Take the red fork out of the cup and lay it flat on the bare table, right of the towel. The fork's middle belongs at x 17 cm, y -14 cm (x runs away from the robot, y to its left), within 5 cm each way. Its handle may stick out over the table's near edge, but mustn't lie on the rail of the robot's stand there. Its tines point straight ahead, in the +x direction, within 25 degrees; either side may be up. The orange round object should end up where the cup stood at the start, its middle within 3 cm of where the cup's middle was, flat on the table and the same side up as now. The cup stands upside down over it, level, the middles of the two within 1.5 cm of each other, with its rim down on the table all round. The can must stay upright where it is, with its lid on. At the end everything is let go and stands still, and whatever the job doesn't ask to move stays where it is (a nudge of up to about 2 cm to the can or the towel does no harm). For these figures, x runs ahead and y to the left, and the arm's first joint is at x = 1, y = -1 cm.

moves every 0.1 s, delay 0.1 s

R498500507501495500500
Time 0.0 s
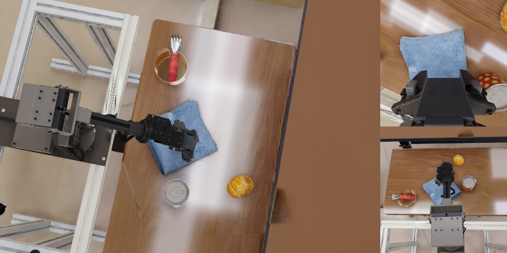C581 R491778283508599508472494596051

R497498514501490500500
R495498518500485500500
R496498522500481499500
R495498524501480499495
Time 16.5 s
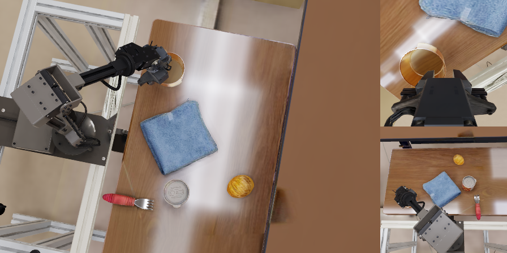C581 R474783327499600502577499563029

R498501501500504500500
R497501502500509500500
R495504503499513500500
R493507502499515501500
R493511502499511502500
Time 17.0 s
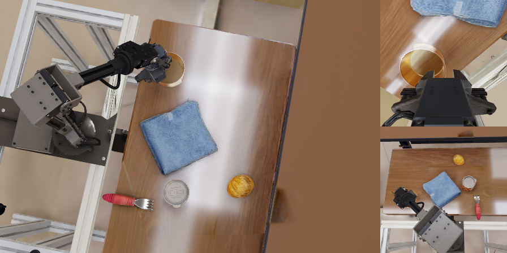C581 R473783329500600502587499549029

R495514501500508501500
R495515500500507502500
R495513499499504502500
R496512499
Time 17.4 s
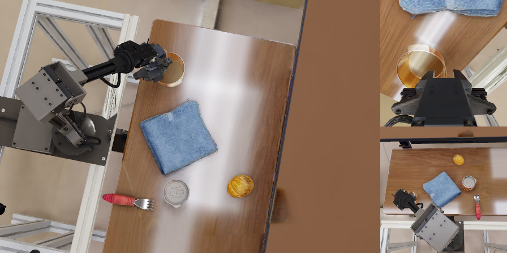C581 R473787330500600502591499541029

R496511498
R496511498
R497511498
R497509498
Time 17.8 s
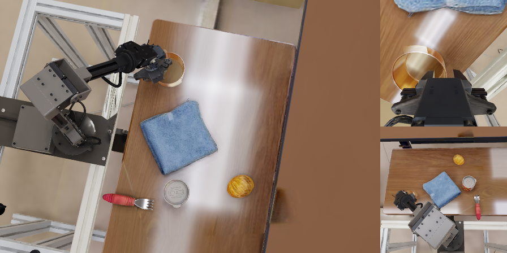C581 R473790330500600502591499541029

R497506498500501502470
R497504498500501501470
R497503498500501501484
R496503497499501502495
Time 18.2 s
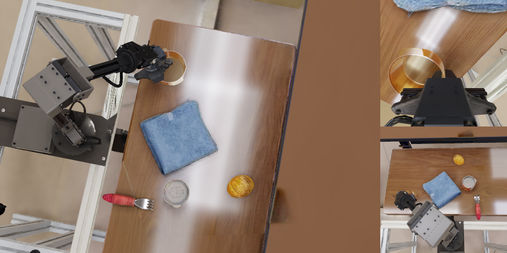C581 R473791330501600503591498541005

R496503497499501502495
R497503498500500501495
R497503498
R497502497
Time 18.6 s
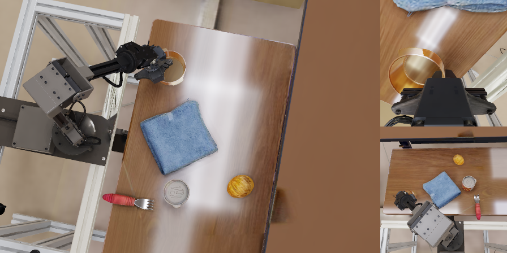C581 R473791330501600503591497540005

R497501498
R498502498
R498501499
hold
R498501499
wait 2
R505486501
R511472502500501499495
R525476510500500498495
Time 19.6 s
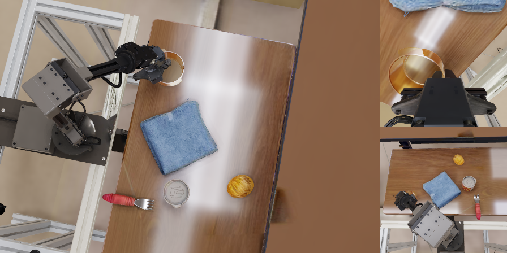C581 R471788329495600499591505541005

R539486521502498496495
R540491521502498495495
R538495519501498496495
R541494521502498496495
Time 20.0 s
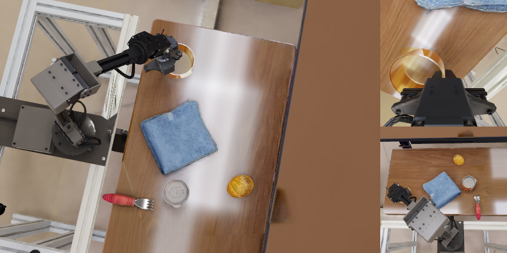C581 R481787335496600500590504543005

R540494521502498496495
R535497517502498496496
R530499514502499496495
R525499511501499496496
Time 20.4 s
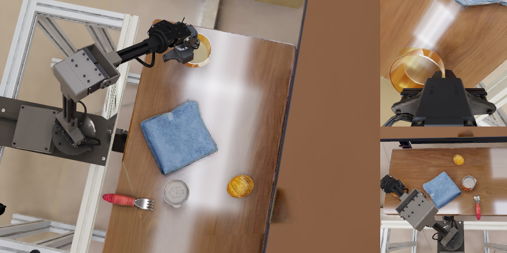C581 R492788342496600500589504545005

R523498510501499496495
R518495507501499496495
R513497504502499496495
R511499502502500496495
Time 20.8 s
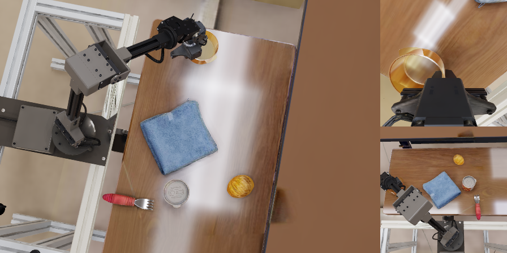C581 R495789343495600500589504546005

R511500502501500496495
R510502502501500496495
R509503502501500496496
R508504501501500497495
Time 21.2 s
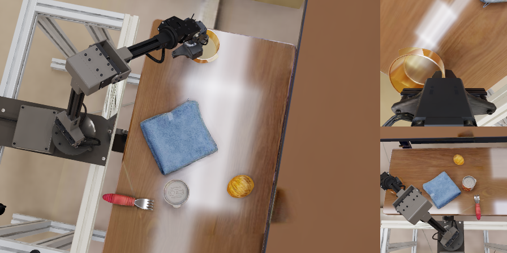C581 R496790344498600502589501546005

R507504500
R507502500500500498517
R506502499499500499517
R506500499500500498513
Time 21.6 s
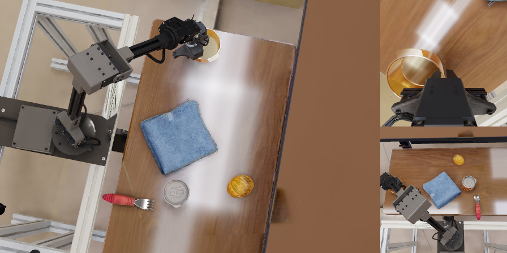C581 R495793343496600500589504546019

R509493502502500496500
R509493502501500496500
R508494502501500496500
R505496501
R505496501
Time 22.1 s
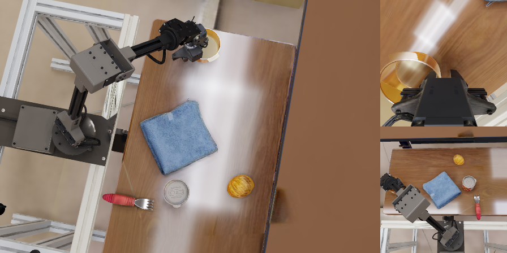C581 R495794343496600500589503546020

R503497501
R503498501
R501499501
hold
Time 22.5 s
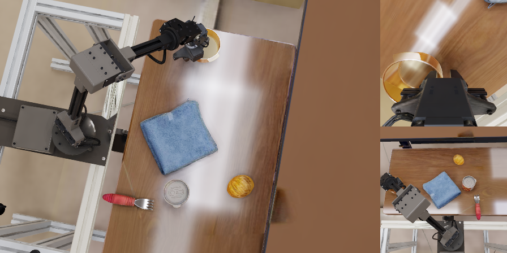C581 R496792343497600500589502546020

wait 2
R502480501
R504461502501500499500
R506463489504507496500
R506476474505515496500
R506490463504519498506
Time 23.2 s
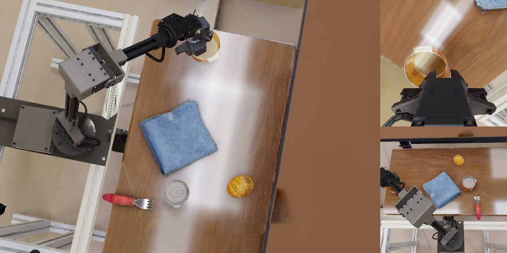C581 R500780339504600505593495537021

R507500460504520498506
R503503474503514499500
R503503474503513499500
R505503469504517498500
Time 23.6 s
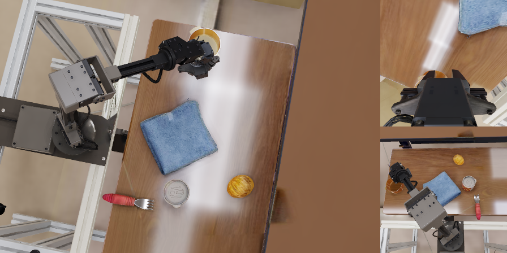C581 R502780329509599507597489521026

R502503475503514500500
R504503473504514500506
R505504470506517499506
R502504474504513500500
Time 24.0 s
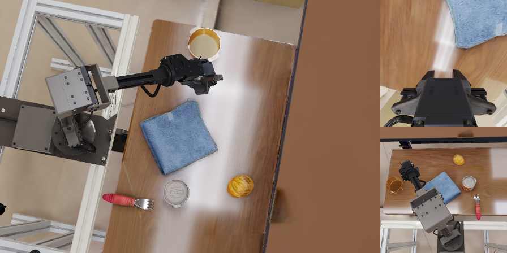C581 R505780318514598511599486500031

R502503473504514500500
R505503469506517499500
R503503475504513500500
R502506473504513501506
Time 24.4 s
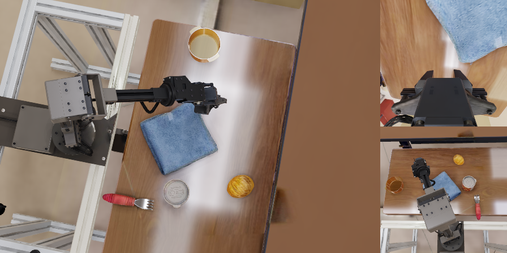C581 R507781307519597513597484481031

R503508470506516501506
R501508475504513501500
R504506473505513500500
R508503471507515499500
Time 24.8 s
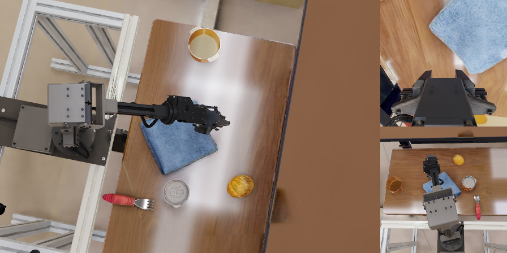C581 R510781299524596516592483465036

R506503474505513500500
R504505472506513500506
R507505469508516500506
R505505474505512501500
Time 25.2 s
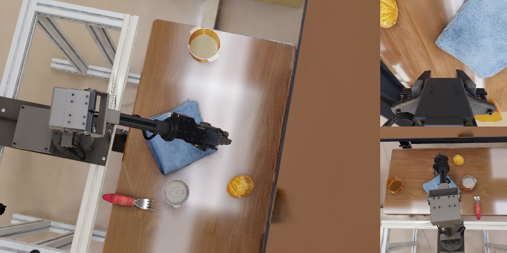C581 R513781286529594518582486445041

R504505473506513501500
R505505470509516501500
R503505476507511501500
R503505474507512501506
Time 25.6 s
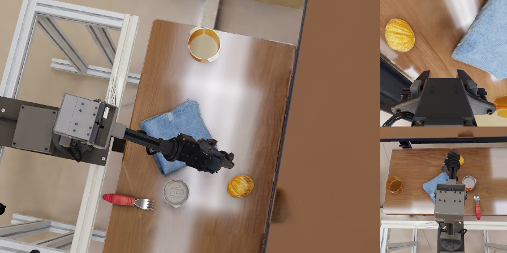C581 R515782276534592520572489431043

R505505471509515501506
R503505476507511501500
R503508476506509501500
R505509476506508501500
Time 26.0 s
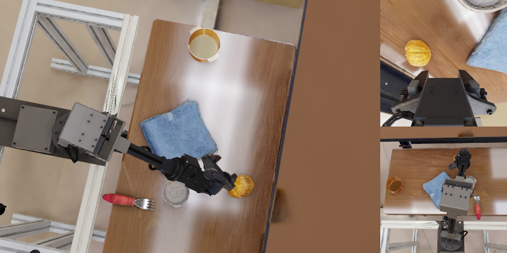C581 R517782268537590522562494422047

R504510476506508502500
R502509479506507502500
R502506487504505501500
R501507491503502501500
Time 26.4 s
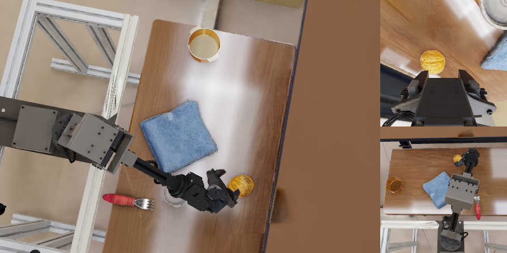C581 R519784259539589523555498417047

R501508493
R501508493
R500507494
R501506495
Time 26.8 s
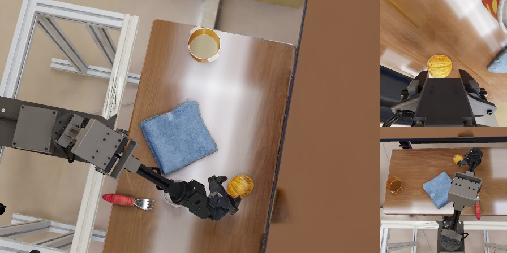C581 R520786255539589524555498417047

R501506494
R500507495
R500506497
R499505499
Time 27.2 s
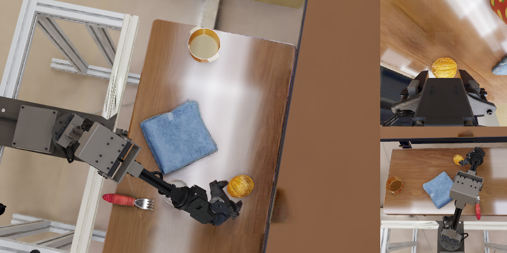C581 R520787253539589524555498417047

R499504501
R499504502
R499503502
R499503502
R499503502
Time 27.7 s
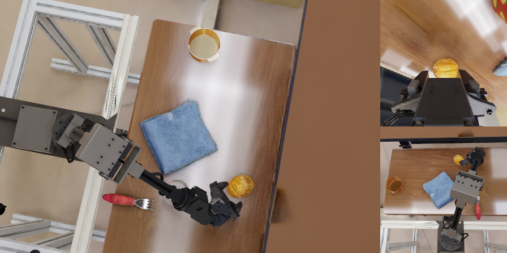C581 R520787253538589524555499417047

R499502501
hold
hold
hold
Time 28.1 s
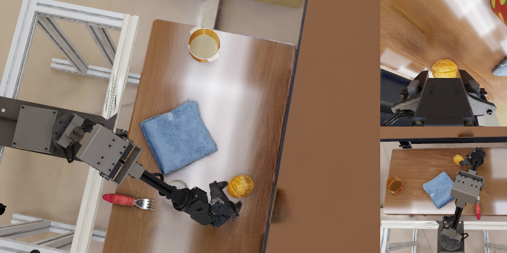C581 R520787253538589525555500417047

hold
R503506503
R505510505499500499500
R505511506
R504509506
R504508506
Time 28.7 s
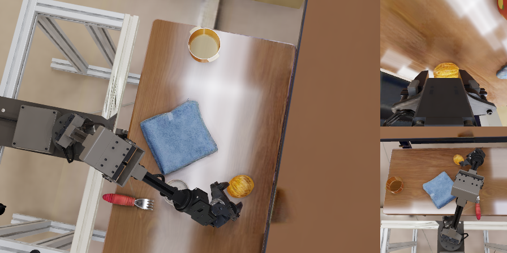C581 R521790253539589524554499416047

R504508506
R503509506
R503508505
R503508505
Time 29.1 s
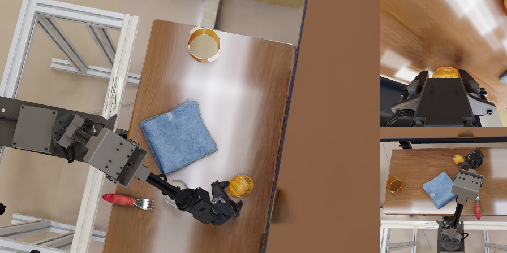C581 R521793254539589525554500416047

R503505504
R502502505
R502500504
R502501504
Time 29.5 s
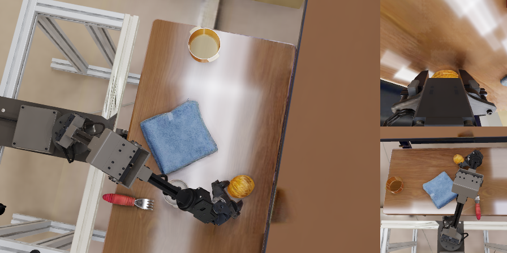C581 R522794254539589525554500416047

R502500504
R502500504
R501501504
R501501502
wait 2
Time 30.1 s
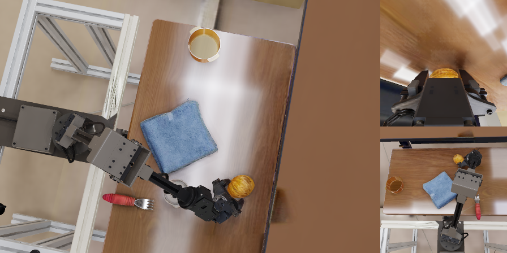C581 R522795255539589524555499416047

hold
R497499498
R495498497
R494497496
R492497494501501500500
R493497496
R493498495501502501492
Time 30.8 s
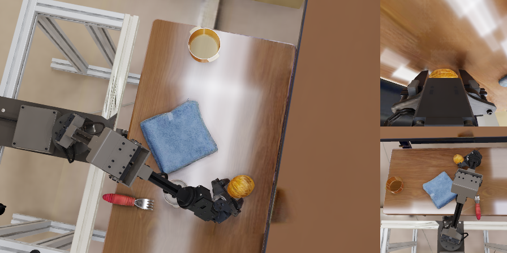C581 R521795255539589525556499417047

R494498495501501501492
R495497496500501500506
R496498496500501500510
R497498497500501500507
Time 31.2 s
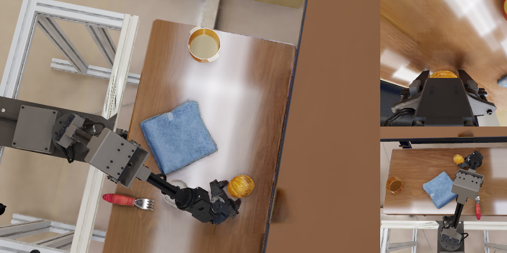C581 R520794255538589525555500417049

R497498496
R497498496
R498498497
R499499499
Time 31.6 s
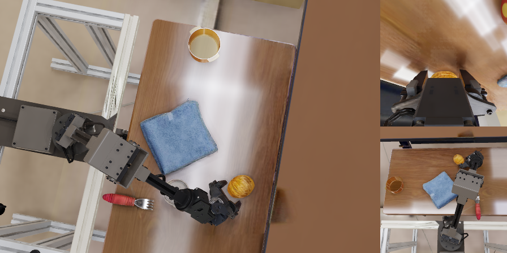C581 R520794254539589525554500416050

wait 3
R506502504500499500500
R511504507499498500500
R512505508499498501500
R512504508
